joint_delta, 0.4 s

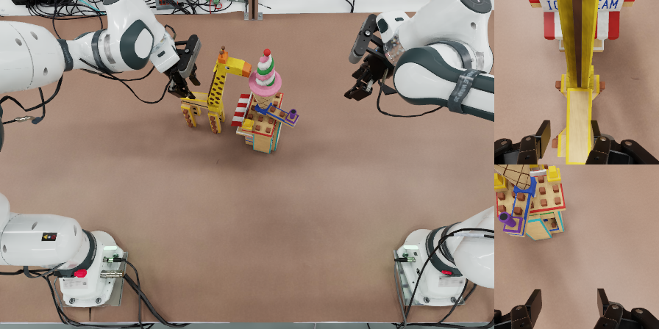R joints 36 -22 -7 -142 11 137 -43, 417 -258 304, 15 28 -95, 91 -41 3, 67. L joints -2 10 -27 -123 -21 136 93, 489 205 185, -8 -34 -94, -96 27 -1, 50. Camera -89 23 1038, 35 1 -94, 0 -100 -1

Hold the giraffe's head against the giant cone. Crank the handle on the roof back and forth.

R528460557450530569595499 L522432504516485406503499
